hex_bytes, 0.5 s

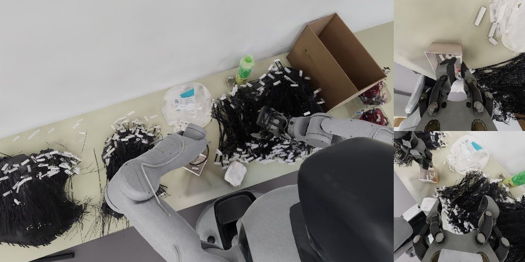R 235 921 281, -71 65 28, 37 0 93, 89. L -13 1069 197, 0 100 1, 38 -1 93, 9. Camera 1156, 0 96 26, 100 0 0

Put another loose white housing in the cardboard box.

800800800800800800403745710A8C7FD8017FCF96
